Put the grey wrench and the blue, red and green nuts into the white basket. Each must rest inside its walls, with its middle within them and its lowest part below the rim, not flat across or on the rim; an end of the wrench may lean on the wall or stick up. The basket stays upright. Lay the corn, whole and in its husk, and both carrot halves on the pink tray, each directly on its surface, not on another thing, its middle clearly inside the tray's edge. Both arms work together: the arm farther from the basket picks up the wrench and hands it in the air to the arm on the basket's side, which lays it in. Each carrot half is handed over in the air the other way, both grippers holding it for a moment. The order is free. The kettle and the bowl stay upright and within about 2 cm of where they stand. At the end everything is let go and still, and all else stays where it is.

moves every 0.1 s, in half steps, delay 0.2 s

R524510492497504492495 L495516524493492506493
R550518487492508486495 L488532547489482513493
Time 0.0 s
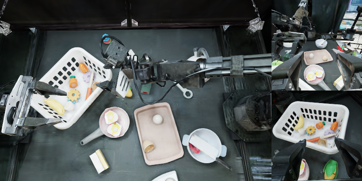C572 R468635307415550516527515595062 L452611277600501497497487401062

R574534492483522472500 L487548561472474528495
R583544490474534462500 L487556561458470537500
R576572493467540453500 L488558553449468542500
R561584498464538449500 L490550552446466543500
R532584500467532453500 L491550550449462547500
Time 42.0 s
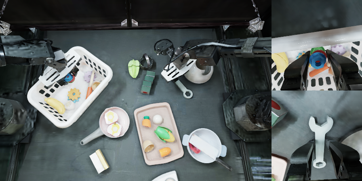C572 R539675321501600501578499562022 L433666315491599509567500574033

R498504493 L497534497500500500490
R498504493 L499526497
R498504493 L497516497
R498504493 L493510495
R498504493 L493506495
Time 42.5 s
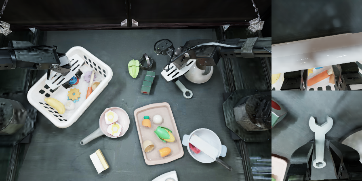C572 R539675321501600501579499562022 L434673315493599510567497574033

R498504493 L491506494
R498504493 L493506495
R498504493 L491506494
R498504493 L493504495
R498504493 L495504496
R496504494
R498504493
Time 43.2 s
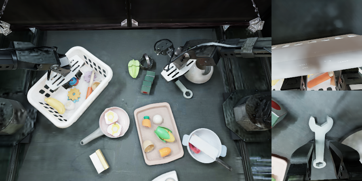C572 R539675321501600501579499562021 L433673315492599509567499574033

R498504495
R498504493
R496504494
R498504493
R498504493
R498504493
R498504493
R498504493
R498504493
R498504493
R497504492
R498504493
R493478495501498503490 L500500500500500500514
R488454497502498505490 L500500500500500500513
R494422489507500516490 L508474501503502497511
R496400483514502525490 L516448502505502493500
R489402474520508542490 L509418495508502480500
R480412469522514554490 L498404489511502468500
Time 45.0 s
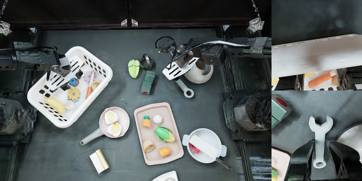C572 R539666320494600504579502561021 L433671314492599510567498574044

R461420468520520564490 L498412482513502449500
R450424463514520568490 L504426478516504437500
R438428461506518571490 L518434477520508428500
R433430457502516572490 L525436475523510425500
R424432453491514572490 L532438467525514426500
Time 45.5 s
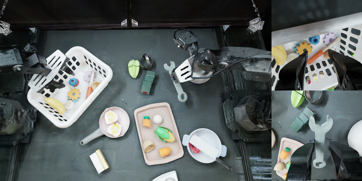C572 R531649313452585521580533550021 L435653310530593519563465570044

R418432446485510571490 L539438461525518426500
R412434444475510570490 L548438444524526428500
R411436442469508567490 L554438433523528430500
R408440438462500565490 L567436417523532436500
R407444436461496562490 L573436406523534440500
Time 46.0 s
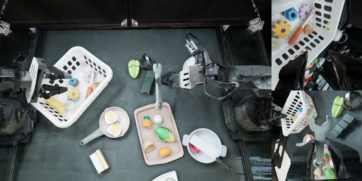C572 R513635302417551520555577531021 L443639299578558525540424551044

R404444432460490559490 L578442400524530449500
R402438432456488558490 L580450400526524456500
R409438436462486552490 L581460409529512464500
R417442437469484546490 L582460416534502468500
R441462453482488529490 L583450442533488470500
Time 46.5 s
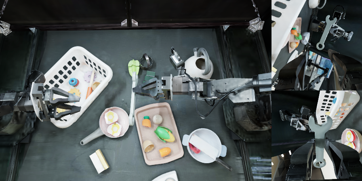C572 R493625290401516506516599501021 L459629277597521512517406529044

R461482468490492515490 L580450460530478473500
R479488483497496507490 L563460486521478480500
R489484489500496506490 L548472499511484487500
R492484493 L526484504505492493500
R494484493 L514486503504496495500
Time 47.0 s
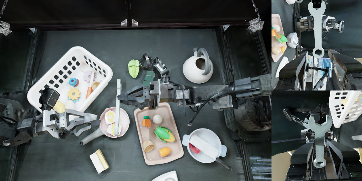C572 R485623284400505500505600492021 L474622269597503523501401511044

R493484495 L507486505504496495500
R493482497 L507488505503496497500
R497490497 L507490505
R499494497 L506490502
R499496497 L503492503
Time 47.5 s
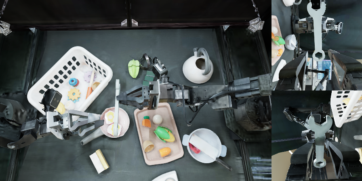C572 R485622284400504499504600492021 L475622269597502525500401510044

R499496497 L503494503
hold
hold
hold
hold
